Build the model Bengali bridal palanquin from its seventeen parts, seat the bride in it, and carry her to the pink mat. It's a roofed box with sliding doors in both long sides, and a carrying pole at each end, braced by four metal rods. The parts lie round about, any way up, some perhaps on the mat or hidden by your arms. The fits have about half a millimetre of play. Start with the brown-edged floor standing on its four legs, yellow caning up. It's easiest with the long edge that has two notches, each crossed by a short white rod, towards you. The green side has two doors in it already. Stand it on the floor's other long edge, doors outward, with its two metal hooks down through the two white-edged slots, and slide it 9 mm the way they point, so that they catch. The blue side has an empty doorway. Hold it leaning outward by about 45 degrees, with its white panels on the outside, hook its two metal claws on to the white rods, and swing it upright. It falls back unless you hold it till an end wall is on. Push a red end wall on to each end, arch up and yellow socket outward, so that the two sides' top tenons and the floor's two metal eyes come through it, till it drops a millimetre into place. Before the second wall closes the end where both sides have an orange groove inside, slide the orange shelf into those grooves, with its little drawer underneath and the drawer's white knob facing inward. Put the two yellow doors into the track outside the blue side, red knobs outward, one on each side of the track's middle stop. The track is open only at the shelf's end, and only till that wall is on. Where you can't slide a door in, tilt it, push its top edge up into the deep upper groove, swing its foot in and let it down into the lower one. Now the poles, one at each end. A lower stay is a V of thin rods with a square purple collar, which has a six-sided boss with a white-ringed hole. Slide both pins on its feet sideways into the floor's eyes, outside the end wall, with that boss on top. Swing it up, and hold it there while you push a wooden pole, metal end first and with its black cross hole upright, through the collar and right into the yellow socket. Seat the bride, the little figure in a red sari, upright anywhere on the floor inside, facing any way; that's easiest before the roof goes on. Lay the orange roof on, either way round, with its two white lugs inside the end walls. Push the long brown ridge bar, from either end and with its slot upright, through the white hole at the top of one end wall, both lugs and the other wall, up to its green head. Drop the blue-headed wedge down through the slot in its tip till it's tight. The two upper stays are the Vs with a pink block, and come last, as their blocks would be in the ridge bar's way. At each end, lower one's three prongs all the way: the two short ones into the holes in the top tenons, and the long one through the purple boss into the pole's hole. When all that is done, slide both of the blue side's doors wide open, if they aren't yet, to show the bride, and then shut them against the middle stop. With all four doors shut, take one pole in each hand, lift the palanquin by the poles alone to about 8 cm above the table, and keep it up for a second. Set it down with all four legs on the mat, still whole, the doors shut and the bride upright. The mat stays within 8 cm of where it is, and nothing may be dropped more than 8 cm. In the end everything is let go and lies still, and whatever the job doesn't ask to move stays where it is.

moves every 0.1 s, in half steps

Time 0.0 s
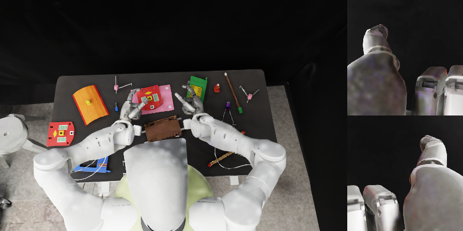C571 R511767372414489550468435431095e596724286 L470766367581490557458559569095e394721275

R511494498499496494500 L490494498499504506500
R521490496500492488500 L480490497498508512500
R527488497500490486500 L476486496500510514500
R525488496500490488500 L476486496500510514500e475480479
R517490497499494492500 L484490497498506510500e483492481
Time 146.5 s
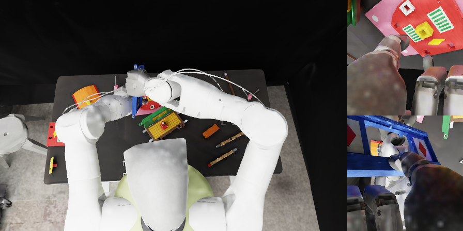C571 R468713354487587548594526479014e569660299 L468786376529596503469507595033e433678302

L505512505503502507500
L505512505501502506500
L503510505501502506500e498514502
L506508503e494512501
L504508503501502504500
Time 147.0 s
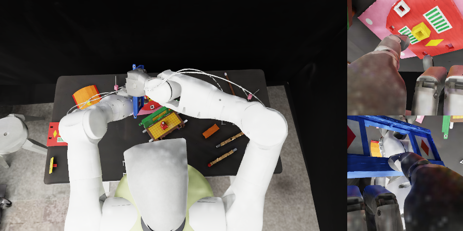C571 R469713354487587548594526479013e569660299 L469788378524597504470504595033e434681303

L504508503
R496498499 L506508503501502504500
L504506503
L504506501502500502500e494510501
L504508501501502504500e492512501
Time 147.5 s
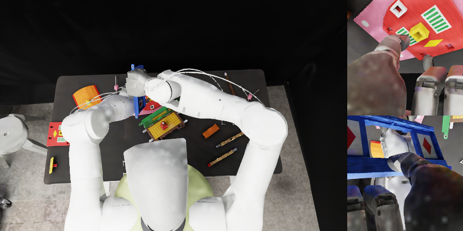C571 R469713354487587548594526479012e569660299 L469789378521598505471502596033e435683303

L504508503
L504506503502500502500
L504506503501500504500
L506506503501502504500
L506506501501502504500
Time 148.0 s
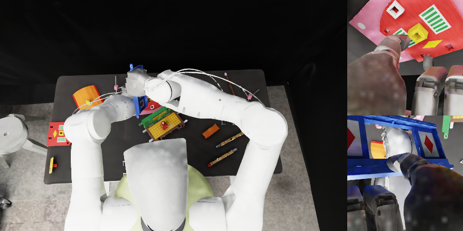C571 R468713354487587548594526479011e569660299 L470791379517598506472500596033e436685304

L504506501
L502504500e490508500
Le488506500
hold
hold
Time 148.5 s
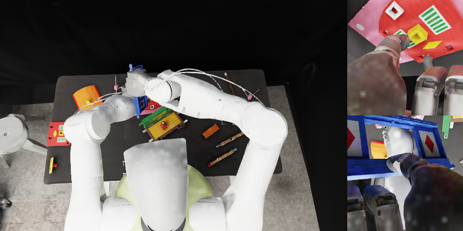C571 R468713354487587548594526479011e569660299 L470792379517598506472499596033e435686304

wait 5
R504498501
R512498500
R516498499
R518500501
R516500501
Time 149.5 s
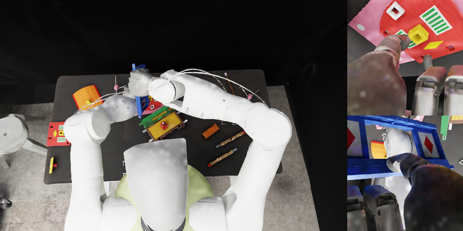C571 R471712354486586549594527479011e572659298 L470792379517598506472499596033e435686304

R516500499
R518498499
R518498499
R516500499
R516500499
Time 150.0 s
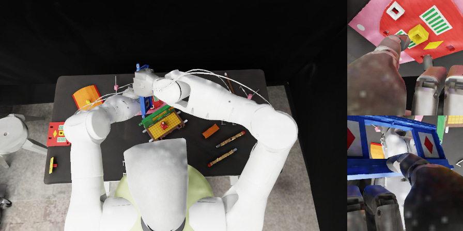C571 R475712353486586549594527479011e575659296 L470792379517598506472499596033e435686304

R512500500
R510500502
R512502500
R512502500
R510500500
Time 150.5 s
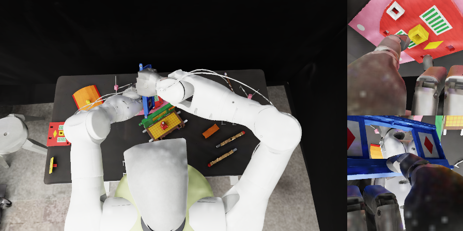C571 R478711353486586549594527479011e577659295 L470792379517598506472499596033e435686304

R510500500
R510500500
R508500499
R508500499
R508502499
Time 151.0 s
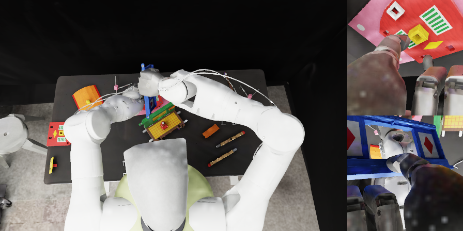C571 R480711353486586549594527479011e579659295 L470792379517598506472499596033e435686304

R510502500
R510500500
R506500499
R506502499
R508502499
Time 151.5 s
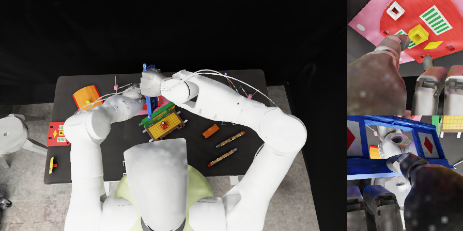C571 R481711353486586549594527479011e580659294 L470792379517598506472499596033e435686304

R510500502
R508500501
R506500499
R504502499
R504502501
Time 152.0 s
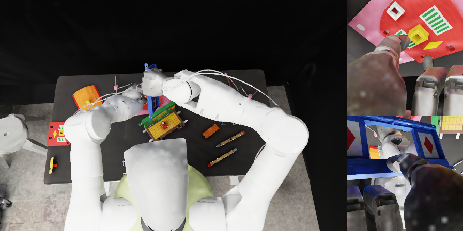C571 R483711353486586549594527479011e581659293 L470792379517598506472499596033e435685304

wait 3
L499488496499498496500
L496478489495496491500
L496474489494496489500
L496474487494496489500
L494474487494496487500
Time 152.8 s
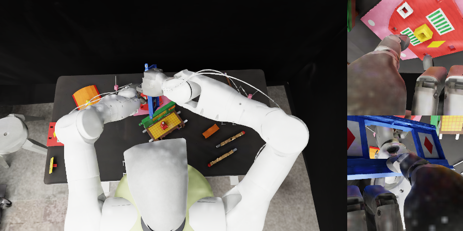C571 R483711353486586549594527479011e581659293 L469787376525597502469506595033e430681302

L495482493495498491500
L497482493495496493500
L498476489494496489500
L496474489494496489500
L494474487494496489500
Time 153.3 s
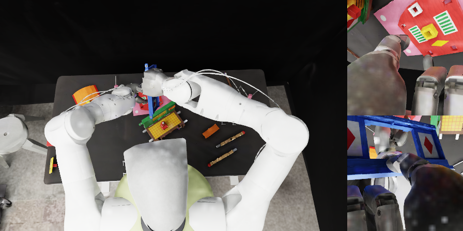C571 R483711353486586549594527479011e581659293 L468782373532595498467514593033e425678301

L496474487494496487500
L497482493497496491500
L497482491497496493500
L496476489494496489500
L494474489494496489500
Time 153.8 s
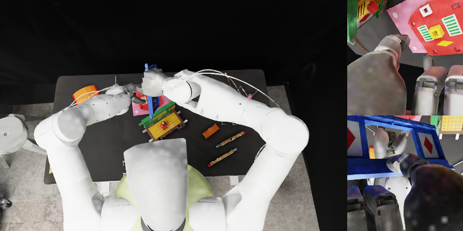C571 R483711353486586549594527479011e581659293 L467776370542591494465522591033e419674297

L496474487494496489500
L496474487494496489500
L497482493497496491500
L497482493497496491500
L496476489494496489500
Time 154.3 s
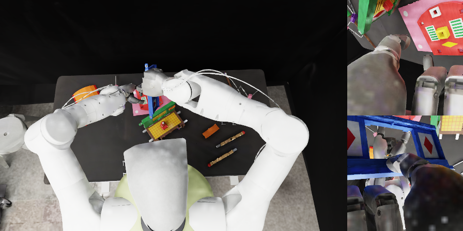C571 R483711353486586549594527479011e581659293 L466770367550586491464530588033e414671294

L494472487494496489500
L496474487494496489500
L496474489494496489500
L497482493495498491500
R498504500499500506492 L497482491495496491500
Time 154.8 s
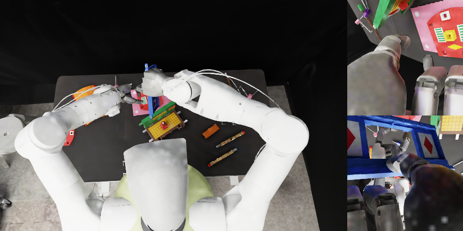C571 R483711353486586548594527479011e581659294 L465765364558580488464538585033e408669291

R496510497498502510492 L496476487496496489500
R494510497498504512492 L494474489494496489500
R494510497498504514492 L496474489494496489500
R494510497500504514492 L496474487494496489500
R496506499499502508492 L497482491497496491500
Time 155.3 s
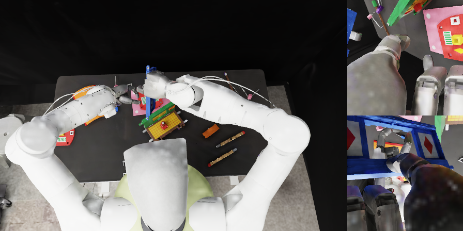C571 R482714353479585548590536475010e584663294 L464759360566574487465546582033e403668286

R496506499499502508492 L497482493497496491500
R494508497500502512492 L496476489494496489500
R494510497500502512492 L496472487494496489500
R496510499498504512492 L496474487494496489500
R496510499498504512492 L494474489494496489500e475504479
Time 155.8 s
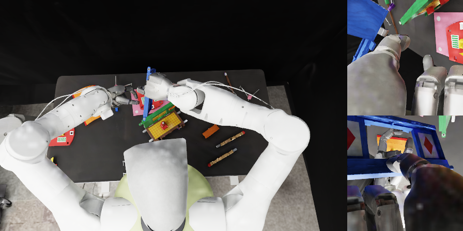C571 R481717352472583548585545472010e586666295 L463753357574566485467554578033e399667282

R496506497498502510492 L495482493495496491500e480506484
R496506497498502510492 L495482491495496491500
R494510499500502512492 L496478487496496489500
R494510499500502512492 L496474489496496489500
R496510497498504512492 L496474487494496489500
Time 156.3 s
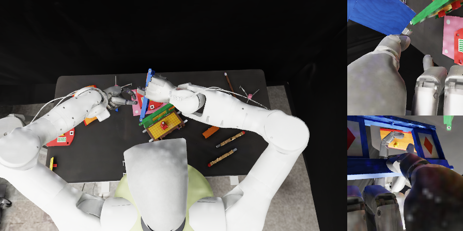C571 R480719352465581548579553470010e588670295 L462747354580558485470561574033e394667277

R496510497498504512492 L494474487494494489500
R496508497499502508492 L495482491495496493500
R496506499499502508492 L497482491495498493500
R494508499500504512492 L496478489494496489500
R494510497500504514492 L494476489494494489500
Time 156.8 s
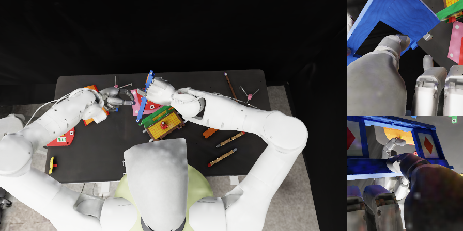C571 R479722351459577548573560467010e589674296 L461742351585550485473567569033e390667273

R494510497498502512492 L494476487494496489500
R496510497498502512492 L496476487496496489500
R496506497499502508492 L495482491497496491500
R496506499499502508492 L495484493495498493500
R496506499500502510492 L497484491495498493500
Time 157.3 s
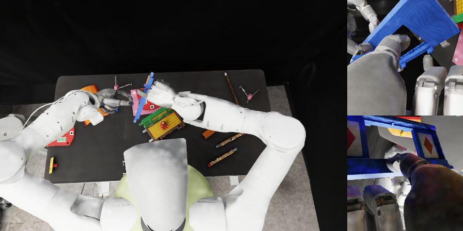C571 R478724351453574548567565465010e590677297 L460737348590542486477572565033e387668268

R496506497501502508492 L497482493497496493500
R498506498499502506492 L497484493497496493500
R498504500499502506492 L497486493497498493500
R496504499499502508492 L497488493497498493500
R496504497499502506492 L497490493497498495500
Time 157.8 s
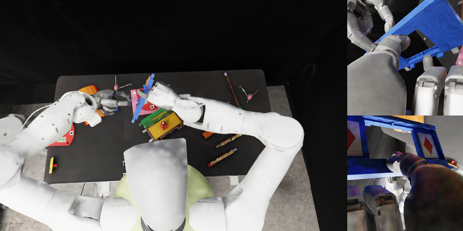C571 R477726351450572548562569463010e590680297 L459733346592536487479576562033e384669265

R498504498499502504492 L499490496497498495500
R498502500499500506492 L499490496
R498502500 L499492496499498496500
R498502500501500504492 L498492498
L498494498
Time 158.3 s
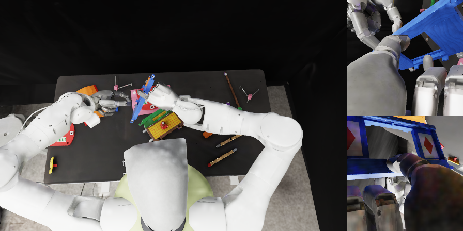C571 R477727351447570549559571462010e590682298 L459731345594533488481577560033e383669263

R498504500499502504492 L500496498
R496504497499502508492
R496506497499502508492
R496506499499502508492
R496506499499502508492
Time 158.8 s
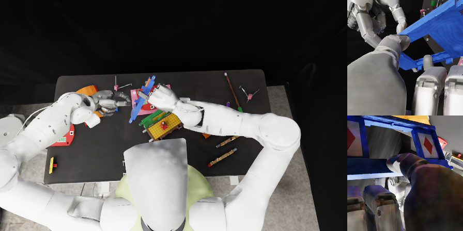C571 R476728351444567549554574460010e590684298 L459731345594533487481577560033e383669263

R496506497499502508492
R496504497501502508492
R496504497501502508492e504526501
R496506497499502506492e504528499
hold
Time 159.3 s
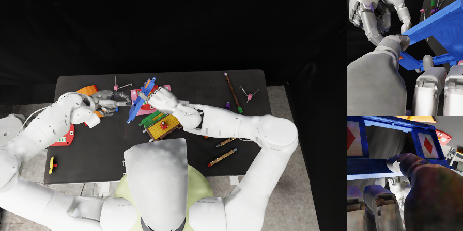C571 R476730350441564550549577459010e590689298 L459731345594533488481577561033e383669263

hold
hold
hold
L506502499
L514504499
L517506497
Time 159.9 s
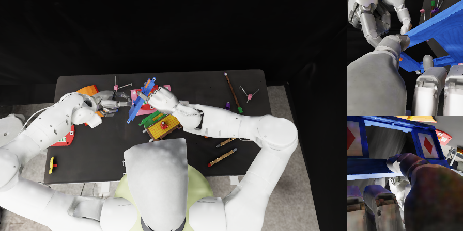C571 R476730350441564550549577459010e591689298 L460731345594533488481577560033e384669263

L514506499
L508502499
L508502499
L511504498
L511504498
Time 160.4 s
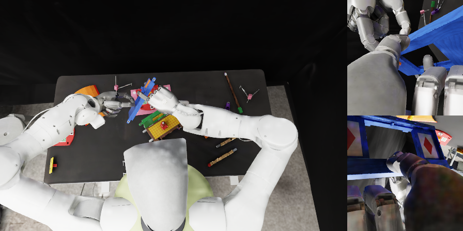C571 R476730350441564550549577459010e591689298 L463732344594533488481577560033e384669265

L511502498
L508502499
L508504499500498500500
L508504499
L506502499
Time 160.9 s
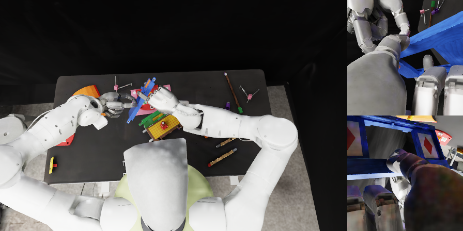C571 R476730350441564550549577459010e591689298 L465733344594533489480577560033e385668266

L506502499
L508502499
L509502497
L507502497
L506502499
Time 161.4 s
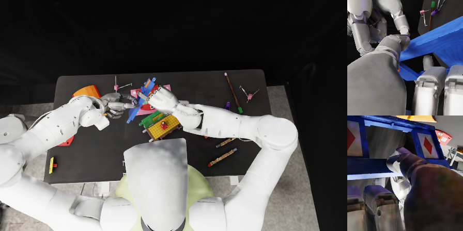C571 R476730350441564550549577459010e591689298 L467733344594533489480577560033e385668266

L508502499
L508502499
L504502499
L502502500500500500465
L502500500500500500465
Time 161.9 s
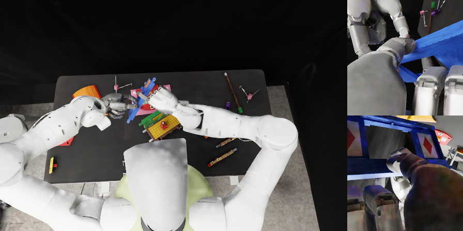C571 R476730350441564550549577459010e591689298 L468734343594533489480577560017e386668267

L500500500500500500486
L500500500500500500486
L500500500500500500486
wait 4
R500500500500500500527
R500500500500500500527
R500500500500500500520
hold
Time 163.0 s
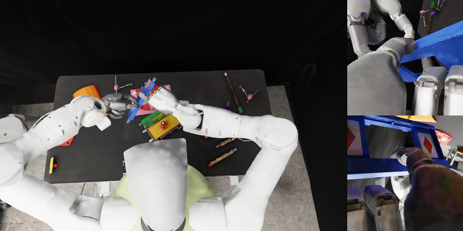C571 R476730350441564550549577459032e591689298 L468734343594533489480577560017e386668267

hold
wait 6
R500498502498496489500
R498498502498492479500
R498498502498492477500
R498498502498492477500
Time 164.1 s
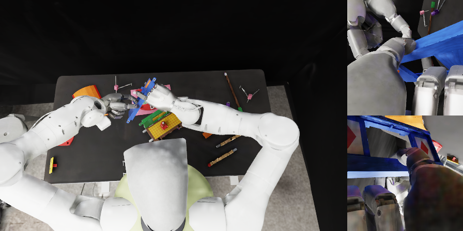C571 R475729350448572546561569461032e589684299 L468734343594533489480577560017e386668267

R498498502498490475500
R498498500498490475500
R498498500498492477500
R498498502498492477500
R498500502496492475500
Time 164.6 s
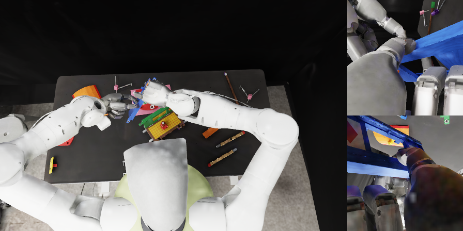C571 R475729351463583540578552465032e585677300 L468734343594533489480577560017e386668267

R498500502496492475500
R498498500499494486466
R500500500501498496466
R500500500500500500487
R500500500500500500487
R500500500500500500487
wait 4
L500500500500500500521
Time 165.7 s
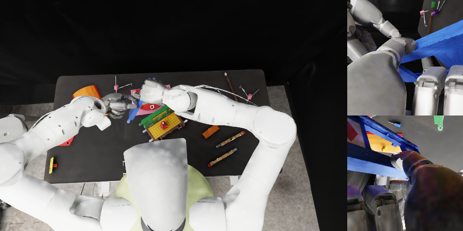C571 R475728351469587538583545467016e582674300 L468734344594533489480577560017e386668267

L500500500500500500521
L500500500500500500516
hold
hold
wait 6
L489496502
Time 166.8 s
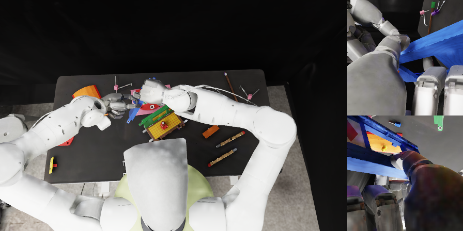C571 R475728351469587538583545467016e582674300 L468734344594533489480577560033e386668267

L477492502
L473492503
L473492503
L475492504
L480502509503502505500
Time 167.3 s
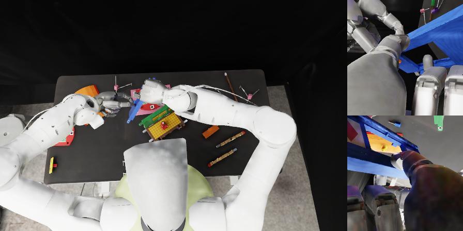C571 R475728351469587538583545467016e582674300 L461732345593534489480577561033e384669264

L483512513504506511500
L487516516504506513500
L492512511503504509500
R510502492494500501490 L498514510503504509500
R517502483490498500490 L504520511504504511500
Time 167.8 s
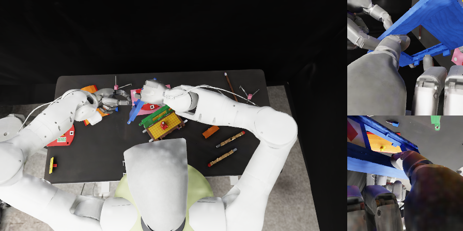C571 R476729349468588536583544466016e583674300 L459736348589543486475573564033e387667268

R520502481488496500490 L506522511504506511500
R520502481488496500490 L506520511504506511500
R520502481488496500490 L506520511504506511500
R517502483490498500490 L504518511505504509500
R517500483490498500490 L506518511505504509500
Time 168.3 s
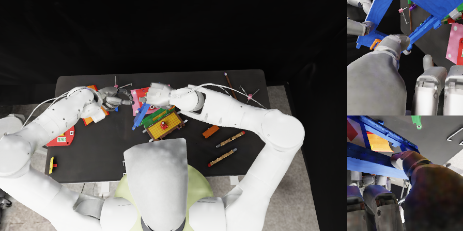C571 R481729344467591525584540464016e588675297 L460741351584552484471567568033e391666273

R520502481487496502490 L506520511504504511500
R520502481487496502490 L506520511504506511500
R520502481488498500490 L506520513504506511500
R520502481488498500490 L506522511504504511500
R517500485490496500490 L506518509504504511500
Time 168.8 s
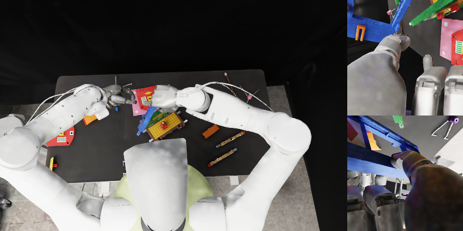C571 R486730339466593514585536463016e592675295 L461746354577561482468561572033e395666278

R517502485490498500490 L505516509505504509500
R520504481488498500490 L504518511505504509500
R520506479487498502490 L506520511502504511500
R520506481489498502490 L506518511502506511500
R522506481490498500490 L504518511504506511500
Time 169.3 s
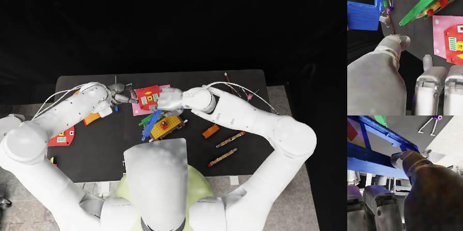C571 R491731335465594503586533461016e596677292 L463751357570569481465556575033e400666282

R522504481488498500490 L506520509505504509500
R515504486492498501490 L505514507503502507500
R512508488493500503490 L503512507503504507500
R517512487493502503490 L503514509503504509500
R519514485493504503490 L505516509503504509500
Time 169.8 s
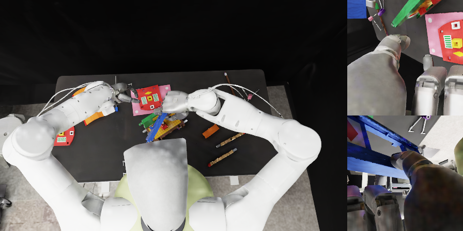C571 R496733331464593496585531458016e600678289 L464755359564574481464551578033e403666286

R517514485495502505490 L505516509503504509500
R519514485495502505490 L505516509503504507500
R519514485493502503490 L505516509505504509500
R519514485493504503490 L505516509505504509500
R515512486495502503490 L503514507503502507500
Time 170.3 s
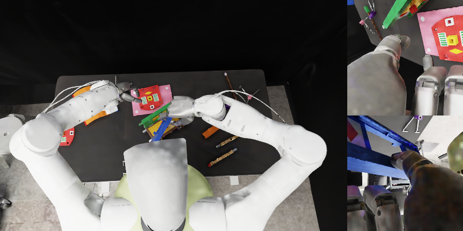C571 R500737327461592492583532454016e605681285 L465759362558579482463546581033e407667289

R514514490499504504490 L503514507503502507500
R514520490501506504490 L505516509503504509500
R514522492501508504490 L505518509503504509500
R514522492499508506490 L505518509503504509500
R514522492499508506490 L505516509503504509500
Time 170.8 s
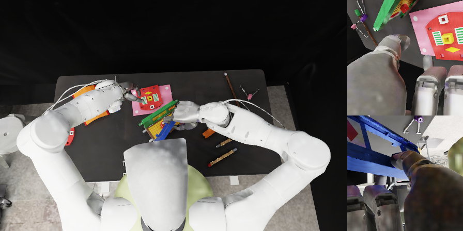C571 R504742324457590495579535450016e608684282 L466763364552583482463541583033e411668292

R514524492501508504490 L505516509503504509500
R514524490501508504490 L503518509505504509500
R511514494501506504490 L503512507503502507500
R509516497503506505490 L503514507503504509500
R509522497505510505490 L504520511504504511500
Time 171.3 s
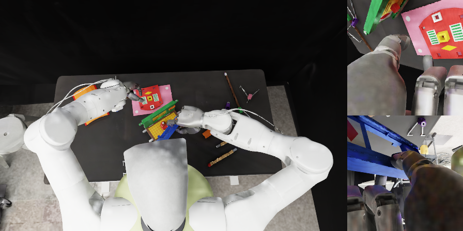C571 R507748323453588500574539445016e612687278 L467767366544588483463535586033e416669295

R511526496505512505490 L506522511504504511500
R511526496505510505490 L506520511504506511500
R509526495505510507490 L506522511504506511500
R509522495503510507490 L504520511502504511500
R509522497503510505490 L504520511502504511500
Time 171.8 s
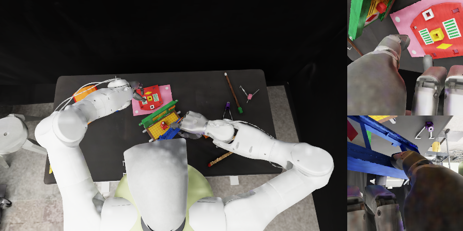C571 R509754322449586508567545440016e614691274 L468772369535592485463529588033e421671298

R509524497505510505490 L506520511504506511500
R509526495505510505490 L506522511504506511500
R509526495505510505490 L506522511504504511500
R509526495507510505490 L506522511504504511500
R509520497505508505490 L505518509505504509500
